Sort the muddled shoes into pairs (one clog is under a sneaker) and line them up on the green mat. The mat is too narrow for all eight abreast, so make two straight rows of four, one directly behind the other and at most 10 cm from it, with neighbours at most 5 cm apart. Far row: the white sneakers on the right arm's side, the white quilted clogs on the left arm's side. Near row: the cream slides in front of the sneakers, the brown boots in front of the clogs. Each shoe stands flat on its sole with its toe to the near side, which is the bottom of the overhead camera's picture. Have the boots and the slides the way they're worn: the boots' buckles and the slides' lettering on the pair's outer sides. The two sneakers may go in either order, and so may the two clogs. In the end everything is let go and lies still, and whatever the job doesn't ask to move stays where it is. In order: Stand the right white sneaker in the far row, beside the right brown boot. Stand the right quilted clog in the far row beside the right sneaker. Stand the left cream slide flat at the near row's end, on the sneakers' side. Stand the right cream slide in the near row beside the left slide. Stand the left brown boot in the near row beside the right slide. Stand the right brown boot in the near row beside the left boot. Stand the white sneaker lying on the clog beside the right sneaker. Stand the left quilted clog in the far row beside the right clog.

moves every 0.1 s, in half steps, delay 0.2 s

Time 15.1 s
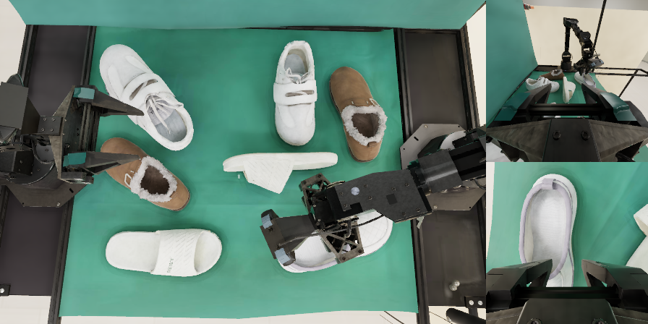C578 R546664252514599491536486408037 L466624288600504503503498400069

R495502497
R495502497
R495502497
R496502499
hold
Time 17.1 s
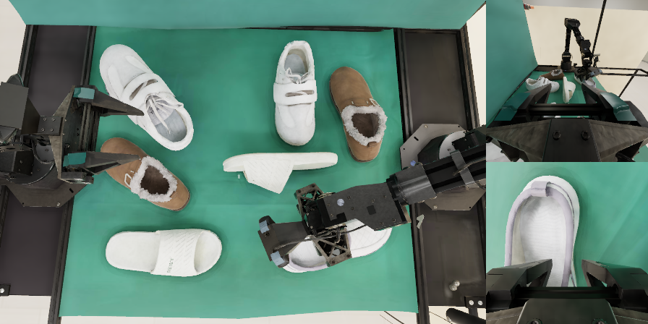C578 R545678249512599490534486407037 L466624288600504503503498400069

R507504503
R507504503500498500463
R507504503500498500463
R504502501500498500477
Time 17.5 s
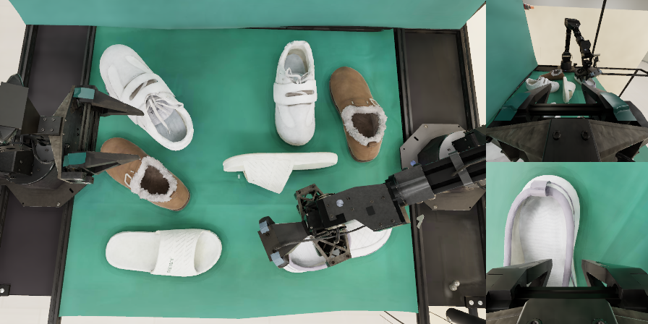C578 R545678249513599490534486407030 L466624288600504503503498400069

R502498502500500500494
R502498502500500500494
R502498502500500500494
R502490502
R502480502
R502460502
R498438500
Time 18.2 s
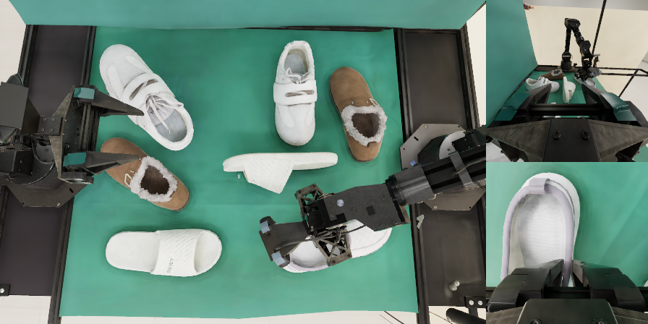C578 R546679249513599490535486407007 L466624288600504503503498400069

R491432498
R487434495497502507494
R485454495497502507494
R485468495497502507494
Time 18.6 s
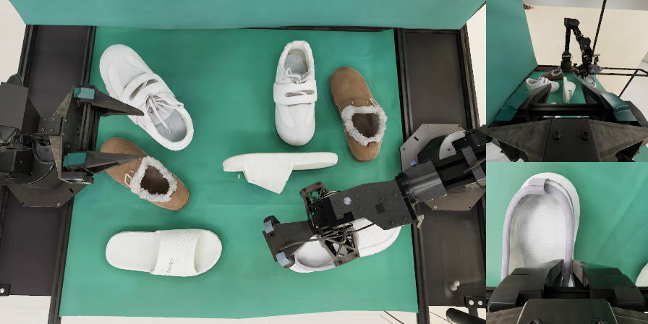C578 R548673250516598491535486408007 L466624288600504503503498400069

R485476497499502506494
R485480497499502506494
R485480495498502509494
R489484496497502507494
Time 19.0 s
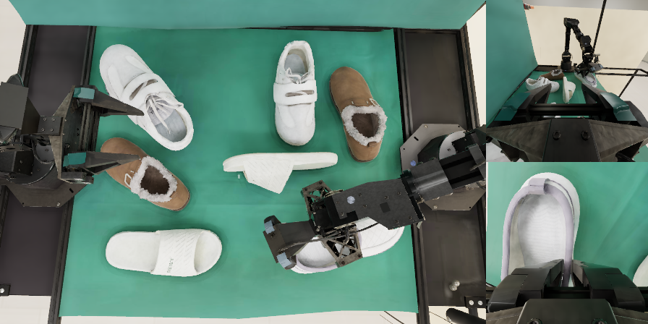C578 R548670250516598491535486408007 L466624288600504503503498400069

R493490497
R496496499
hold
hold
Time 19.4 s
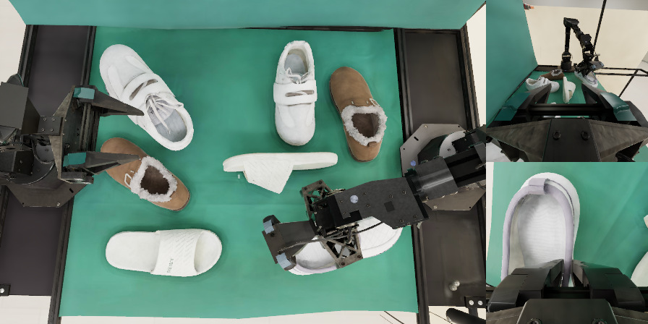C578 R547668250513599490535486407007 L466624288600504503503498400069

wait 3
R496486509500506500494
R492476518500512500494
R480444539500526500494
R473422560500536500494
R465408588500554500494
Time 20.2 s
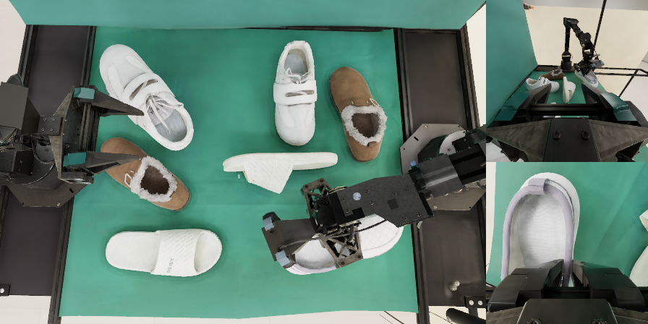C578 R546665251512599489531486406007 L466624288600504503503498400069

R461408607500564500494
R455428627502578500494
R452448638502586500494
R448472649502594500494
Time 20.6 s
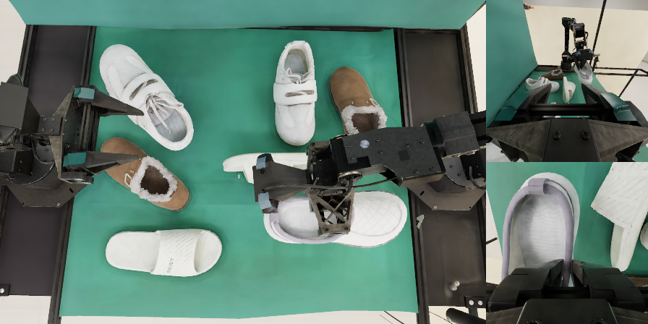C578 R539650265507599486497486401007 L466624288600504503503498400069

R444486657502596500494
R442500659500594498494
R441508661500592498494
R441512661498590498494
